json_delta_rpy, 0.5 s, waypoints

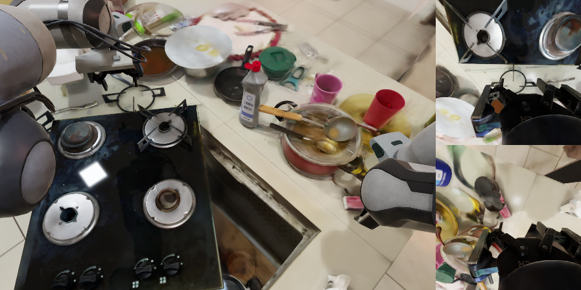R 415 -340 99, 6 4 -100, -89 45 -3, 88. L 750 318 136, 0 0 -100, -21 98 0, 87. Camera 148 2 748, 55 2 -84, 4 -100 0

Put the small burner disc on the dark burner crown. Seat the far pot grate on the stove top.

{"right": {"position": {"x": 49.5, "y": -72.6, "z": -33.6}, "rotation": {"roll": -2.4, "pitch": 3.1, "yaw": 5.0}}, "left": {"rotation": {"roll": 0.0, "pitch": 0.0, "yaw": -0.2}}}
